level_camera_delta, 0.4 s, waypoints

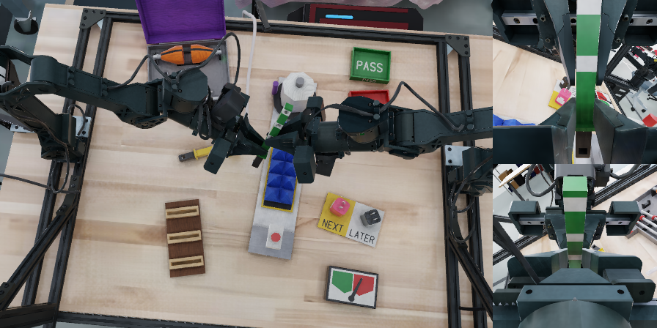R 52 753 255, -93 35 8, 25 47 85, 15. L 34 782 245, 90 22 -38, -24 -47 -85, 14. Camera 964, 0 97 26, 100 0 0

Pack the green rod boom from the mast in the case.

R539486497500500499564 L500500500500500500486
